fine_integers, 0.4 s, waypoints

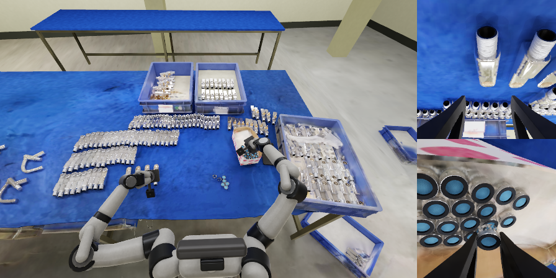R 608 -293 81, 37 -7 -93, 82 48 29, 22. L 430 308 79, 54 6 -84, -11 99 -1, 45. Camera -69 18 1013, 63 -3 -77, -4 -100 2
60795,-29339,8148,14242,23808,1911,2237,43041,30824,7949,-1460,25602,351,4498

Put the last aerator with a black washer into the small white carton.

61084,-29206,7211,14246,23762,2064,0,43069,30840,7956,-1463,25595,350,4621
